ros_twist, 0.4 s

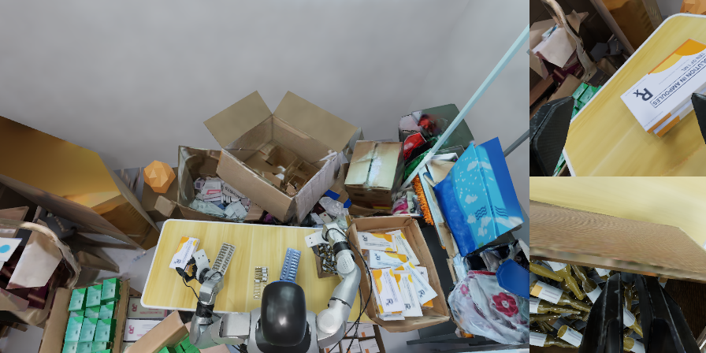R 368 -186 88, 7 3 -100, 95 30 8, 9. L 235 382 144, 46 81 -36, 66 -58 -48, 81. Camera -87 45 1249, 57 3 -82, 5 -100 0

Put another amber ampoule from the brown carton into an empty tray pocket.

right_twist: {linear: {x: 0.000, y: -0.002, z: 0.059}, angular: {x: 0.00, y: 0.00, z: 0.00}}
right_gripper: {position: 0.002}
left_twist: {linear: {x: 0.000, y: 0.000, z: 0.000}, angular: {x: 0.00, y: 0.00, z: 0.00}}
left_gripper: {position: 0.082}
